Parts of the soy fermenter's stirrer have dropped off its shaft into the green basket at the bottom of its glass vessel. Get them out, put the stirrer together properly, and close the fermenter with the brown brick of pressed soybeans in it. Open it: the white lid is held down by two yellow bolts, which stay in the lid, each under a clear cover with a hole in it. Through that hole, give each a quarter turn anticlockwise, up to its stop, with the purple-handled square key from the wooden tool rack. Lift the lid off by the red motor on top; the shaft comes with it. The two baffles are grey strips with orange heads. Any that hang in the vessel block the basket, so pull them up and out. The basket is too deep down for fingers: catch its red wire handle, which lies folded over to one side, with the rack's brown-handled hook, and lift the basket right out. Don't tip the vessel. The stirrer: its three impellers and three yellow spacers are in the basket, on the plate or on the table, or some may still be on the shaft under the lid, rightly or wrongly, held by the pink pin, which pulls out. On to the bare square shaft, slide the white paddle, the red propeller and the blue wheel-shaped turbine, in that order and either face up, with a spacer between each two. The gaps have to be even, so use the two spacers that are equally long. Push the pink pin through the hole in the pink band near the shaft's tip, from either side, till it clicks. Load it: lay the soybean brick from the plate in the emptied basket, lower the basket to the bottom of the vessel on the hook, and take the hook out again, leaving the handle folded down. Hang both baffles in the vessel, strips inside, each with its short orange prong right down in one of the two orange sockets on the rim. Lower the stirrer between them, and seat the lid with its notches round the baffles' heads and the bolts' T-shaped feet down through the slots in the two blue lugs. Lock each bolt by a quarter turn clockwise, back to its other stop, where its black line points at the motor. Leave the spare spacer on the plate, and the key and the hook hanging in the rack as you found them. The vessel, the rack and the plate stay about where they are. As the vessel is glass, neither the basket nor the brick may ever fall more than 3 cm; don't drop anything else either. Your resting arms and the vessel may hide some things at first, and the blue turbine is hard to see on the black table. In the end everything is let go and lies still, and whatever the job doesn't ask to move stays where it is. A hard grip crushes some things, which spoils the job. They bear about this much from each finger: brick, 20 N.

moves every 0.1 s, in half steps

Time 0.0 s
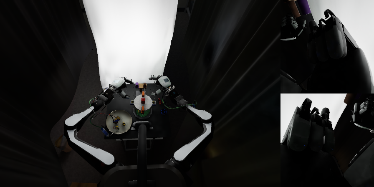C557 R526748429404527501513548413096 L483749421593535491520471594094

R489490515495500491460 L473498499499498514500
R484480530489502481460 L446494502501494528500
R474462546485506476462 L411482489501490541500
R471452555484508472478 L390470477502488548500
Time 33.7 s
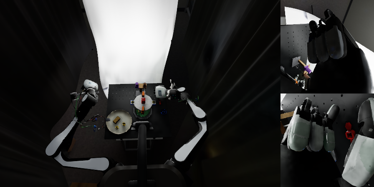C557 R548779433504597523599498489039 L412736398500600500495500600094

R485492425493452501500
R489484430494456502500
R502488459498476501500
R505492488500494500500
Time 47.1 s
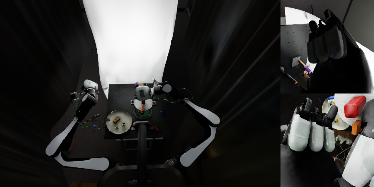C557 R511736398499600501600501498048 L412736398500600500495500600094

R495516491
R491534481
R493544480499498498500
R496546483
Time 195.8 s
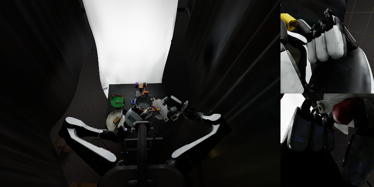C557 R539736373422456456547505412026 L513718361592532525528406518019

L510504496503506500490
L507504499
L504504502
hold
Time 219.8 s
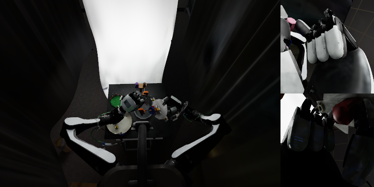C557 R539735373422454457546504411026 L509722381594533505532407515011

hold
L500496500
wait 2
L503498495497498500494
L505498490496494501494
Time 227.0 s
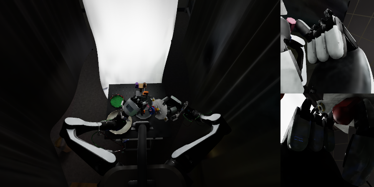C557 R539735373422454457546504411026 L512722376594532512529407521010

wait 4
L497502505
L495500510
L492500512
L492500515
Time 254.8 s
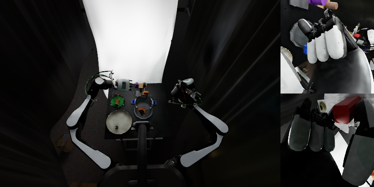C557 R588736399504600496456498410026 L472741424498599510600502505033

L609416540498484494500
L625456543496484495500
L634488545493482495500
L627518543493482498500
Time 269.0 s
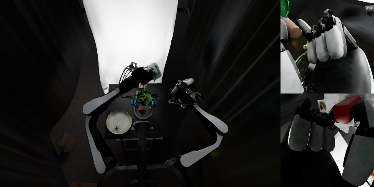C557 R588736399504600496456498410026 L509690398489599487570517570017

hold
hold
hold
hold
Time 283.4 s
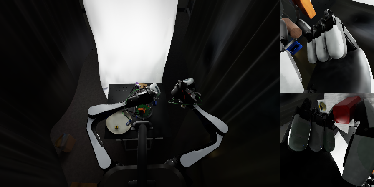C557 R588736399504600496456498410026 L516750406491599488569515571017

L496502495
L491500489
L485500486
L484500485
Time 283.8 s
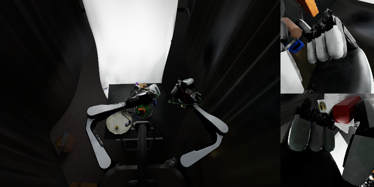C557 R588736399504600496456498410026 L515750404492599488570514570017

L483500486
L481500487
L488490492
L492478497
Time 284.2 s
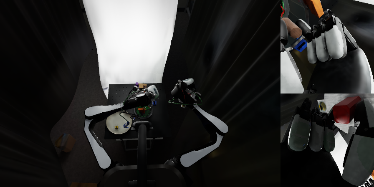C557 R588736399504600496456498410026 L513750402491599487569515571017

L494462500
L498450501
L500438503
L501434502
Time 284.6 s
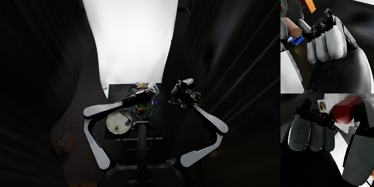C557 R588736399504600496456498410026 L512740401491599487569516570017

L501456502
L501482502
hold
hold
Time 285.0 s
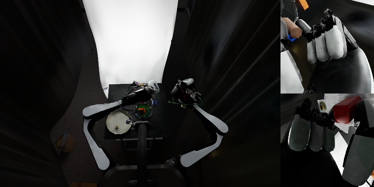C557 R588736399504600496456498410026 L512736402492599488569514571017

hold
L500474500
L500448500
L503418503
L504402505
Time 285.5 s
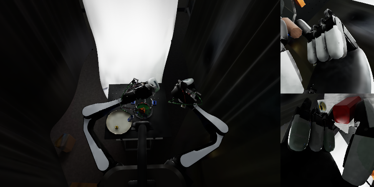C557 R588736399504600496456498410026 L512727401491599487569516570017

L500408518505490496490
L495418534506482492490
L483432560507466486490
L474440580507454483490
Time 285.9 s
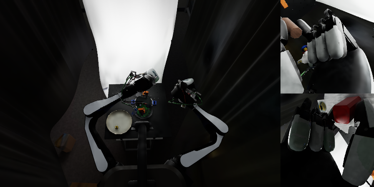C557 R588736399504600496456498410026 L509712409500599489557509582017

L476466582502454487490
L485490574496458490490
L503532553493464498490
L516568537491468505490
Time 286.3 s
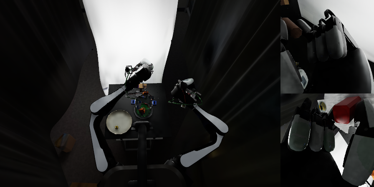C557 R588736399504600496456498410026 L504712424508599490530507595017

L525604520489470512490
L532622515492470515490
L535622512493472514490
L532616509495472512490
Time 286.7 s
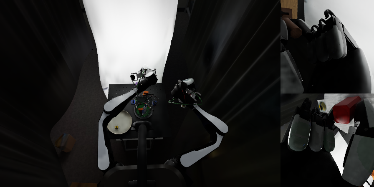C557 R588736399504600496456498410026 L507734428504599487508513599017

L525594510497484508490
L522574507497496505490
L517540504
L508512501
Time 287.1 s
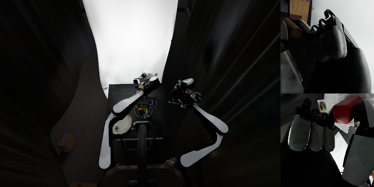C557 R588736399504600496456498410026 L510747429501599484502516599017

L504498502
L503496503
hold
hold
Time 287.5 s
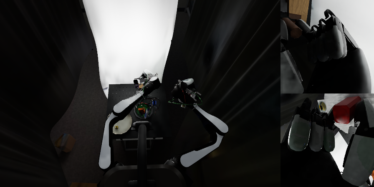C557 R588736399504600496456498410026 L510747429501599485502515599017

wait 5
L502500506502502499490
L505500512
L503502516
L503504516500502500490
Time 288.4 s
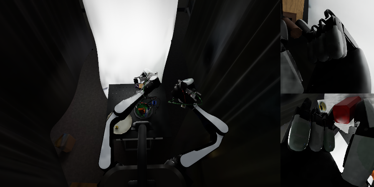C557 R588736399504600496456498410026 L510746432501599486503514599017

L506506516
L506506516
L506510513
L508512512
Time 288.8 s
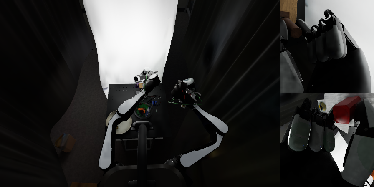C557 R588736399504600496456498410026 L511747435502599487504513599017

L505520506
L506524500
L504526499
L503528500
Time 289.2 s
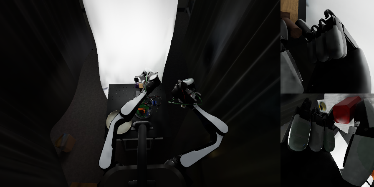C557 R588736399504600496456498410026 L511750436501599487504513599017

L502518499
L502510499
L502504499
hold
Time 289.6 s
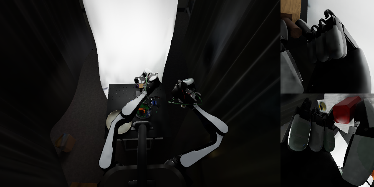C557 R588736399504600496456498410026 L511752436501599486504514599017

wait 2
L499502498500500500518
L499500498500500500518
L498500501500500500513
L498500501500500500508
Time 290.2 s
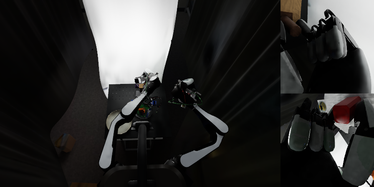C557 R588736399504600496456498410026 L512752436502599486505513599022

L500500500500500500506
L500500500500500500505
L500500500500500500505
L500500500500500500505
L500482500
L500464500
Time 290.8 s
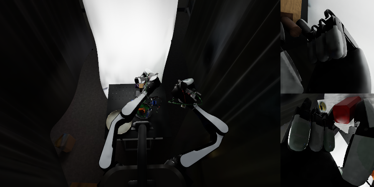C557 R588736399504600496456498410026 L512751435501599486504514599024

L500454500
L501448502
L500468503
L498488501
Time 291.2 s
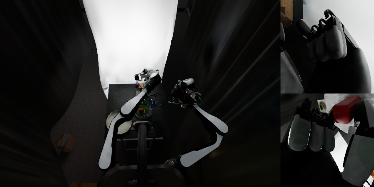C557 R588736399504600496456498410026 L512743436501599487505513599024

hold
hold
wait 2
L500494494500500500509
L498488489502500499509
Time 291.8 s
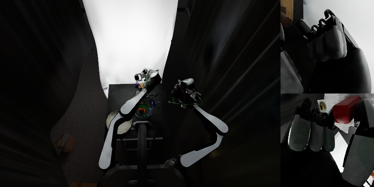C557 R588736399504600496456498410026 L512743435502599487504513599027

L497482487500500497507
L494480490500500497506
L491470484502500496505
L491464474503500495505
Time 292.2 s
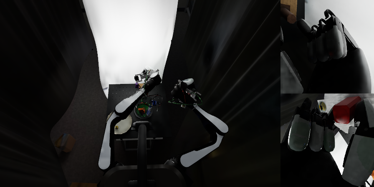C557 R588736399504600496456498410026 L512740432503599486504513599029

L490470467506500492500
L487476466506500489500
L481492463505500488500
L480502462507500486500
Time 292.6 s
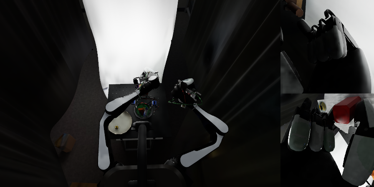C557 R588736399504600496456498410026 L513736424513599491505508600029

L480512459508500485500
L480516459510502484500
L482516460508502485500
L482518460507500486500
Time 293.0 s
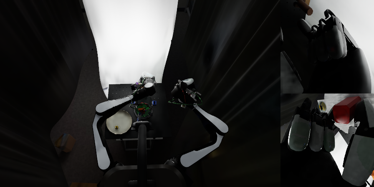C557 R588736399504600496456498410026 L512738416526597498506501600029

L483512478503500492500
L486506491
L492500499
L496498501
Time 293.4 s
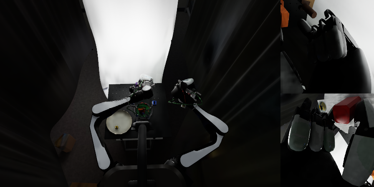C557 R588736399504600496456498410026 L511739414528596498506500600029

hold
hold
hold
L510516505
L519534510501498502500
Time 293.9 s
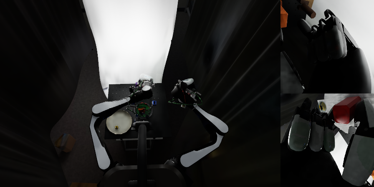C557 R588736399504600496456498410026 L511740415528596500505499600029

L519544507
L518546500
L514540498
L506534498
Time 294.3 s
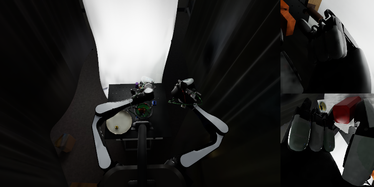C557 R588736399504600496456498410026 L513748416527596500505499600029

L503520497
L502510499
hold
hold
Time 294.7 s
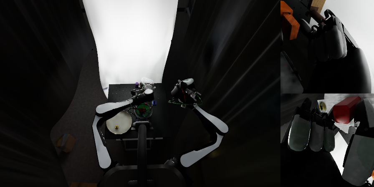C557 R588736399504600496456498410026 L513750416527596499505499600029

hold
hold
L503500500500500500468
L502500499500500500468
L500500500500500500482
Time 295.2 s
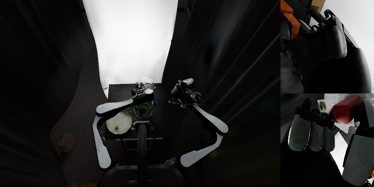C557 R588736399504600496456498410026 L513750416527596499505499600012

L500500500500500500493
L500500500500500500493
L500500500500500500493
L500476500
L500454500
L500424500
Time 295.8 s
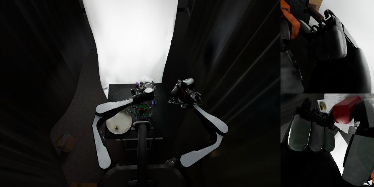C557 R588736399504600496456498410026 L513748416527596499505500600012

L498406501
L498400504
L501404504
L501432502500508497493
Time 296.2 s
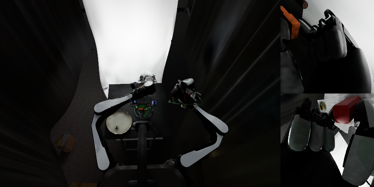C557 R588736399504600496456498410026 L513728416526596498507500600012

L500456500500518497493
L499478498499536496493
L489492499499550496493
L483496502498558494493
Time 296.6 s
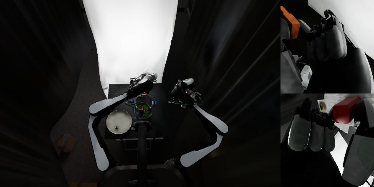C557 R588736399504600496456498410026 L515725414525596490531502595012

L476498503499562493493
L475494508501558492493
L474494509501552492493
L477494510499546493493
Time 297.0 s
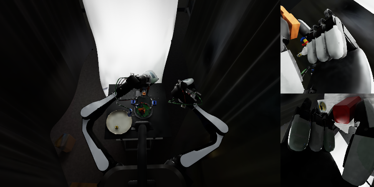C557 R588736399504600496456498410026 L514726412517596477573503569012

L478494511496544493493
L479496510498546494493
L480498507496548495493
L481500503495550497493
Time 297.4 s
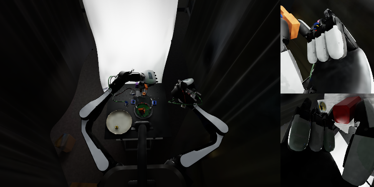C557 R588736399504600496456498410026 L512724412510595470595500532012

L484502503494552500493
L490504501493546501493
L499504496493542501493
L503524497496528501493
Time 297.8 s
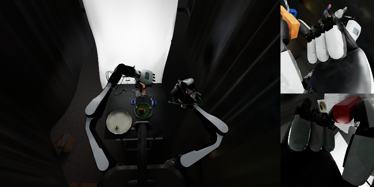C557 R588736399504600496456498410026 L509725412501594466600499501012

L506540498497516500493
L504566499498506501493
L503580497
L497574505
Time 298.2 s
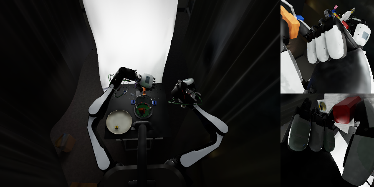C557 R588736399504600496456498410026 L510735412499594466600499496012

L497562508
L498534507
L500510506
L504498502
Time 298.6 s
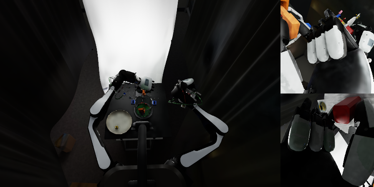C557 R588736399504600496456498410026 L509744413498594465600501496012

L506498500
hold
hold
hold
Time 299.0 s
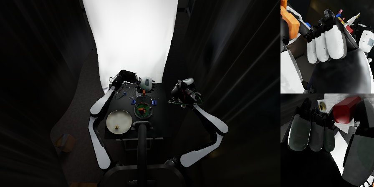C557 R588736399504600496456498410026 L510743413498594465600500496012

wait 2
L501496504502504496493
L505494506505506493493
L503498503
hold
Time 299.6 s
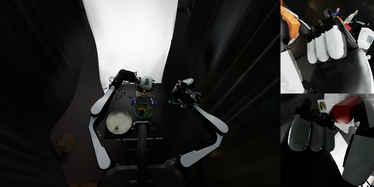C557 R588736399504600496456498410026 L511742414501595467600497494012

hold
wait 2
L500504500
L499506498
L499510498
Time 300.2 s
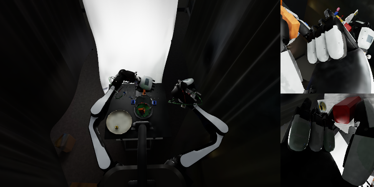C557 R588736399504600496456498410026 L511742414501595468600497493012

L499514498
L498516501
L498514501
L500510500
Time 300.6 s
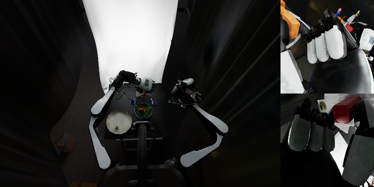C557 R588736399504600496456498410026 L511745414501595467600497493012

L500504500
hold
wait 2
L500510500
L500520500
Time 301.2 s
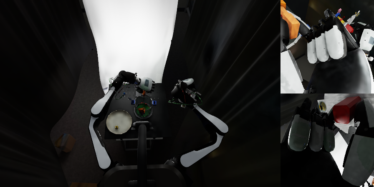C557 R588736399504600496456498410026 L511745414502594467600496494012

L498528501
L498534501
L498532501
L498530501502500506493
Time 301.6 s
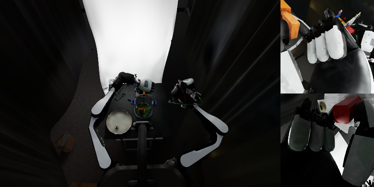C557 R588736399504600496456498410026 L510749414502594467600496494012

L500514503
L498504501
hold
L498500501500498500526
L500500503500498500526
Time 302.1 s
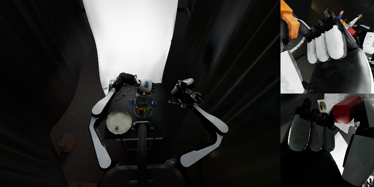C557 R588736399504600496456498410026 L511750414502594467600496494016

L501500502500500500517
L500500497500500500511
L500500497500500500507
L499500498500500500506
